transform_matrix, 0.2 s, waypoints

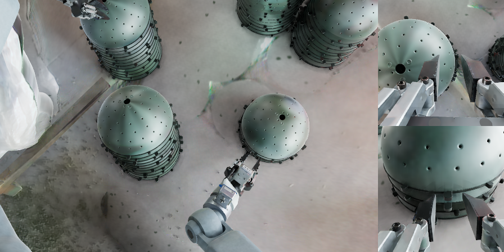R 415 -142 66, 81 -39 -43, -43 -90 2, 33. L 639 323 383, 19 -44 -88, -93 -36 -2, 24. Camera 145 10 1332, 25 5 -97, 19 -98 0
right matrix: 0.399 -0.427 0.812 0.415 -0.166 -0.904 -0.394 -0.142 0.902 0.022 -0.432 0.066; gripper: 0.033
left matrix: 0.309 -0.931 0.194 0.639 -0.820 -0.364 -0.441 0.323 0.481 -0.023 -0.876 0.383; gripper: 0.024

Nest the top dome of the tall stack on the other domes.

right matrix: 0.399 -0.426 0.812 0.397 -0.167 -0.905 -0.392 -0.133 0.902 0.021 -0.432 0.076; gripper: 0.034
left matrix: 0.309 -0.931 0.194 0.639 -0.821 -0.365 -0.440 0.322 0.480 -0.023 -0.877 0.383
